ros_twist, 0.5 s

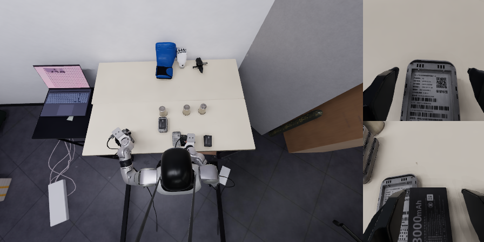R 246 -52 40, 81 17 -56, 0 -96 -28, 60. L 282 373 83, 64 50 -59, 62 -78 0, 73. Camera 0 -15 1006, 35 -2 -94, -6 -100 0

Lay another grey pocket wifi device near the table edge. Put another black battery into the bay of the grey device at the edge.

right_twist: {linear: {x: 0.000, y: -0.003, z: -0.001}, angular: {x: 0.00, y: 0.00, z: 0.00}}
right_gripper: {position: 0.060}
left_twist: {linear: {x: 0.000, y: 0.000, z: 0.000}, angular: {x: 0.00, y: 0.00, z: 0.00}}
left_gripper: {position: 0.073}
